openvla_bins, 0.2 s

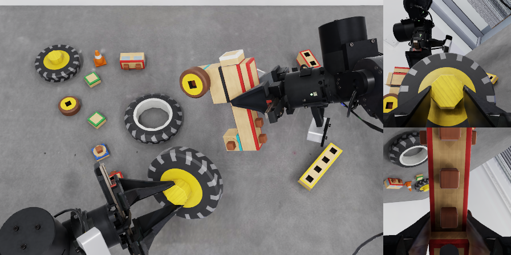R 83 -51 582, -84 10 54, -44 47 -77, 31. L -29 99 487, 90 -37 24, 29 91 31, 34. Camera 716, 1 -51 -86

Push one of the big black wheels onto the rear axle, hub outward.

128 128 128 128 128 128 0 140 125 143 131 130 128 0
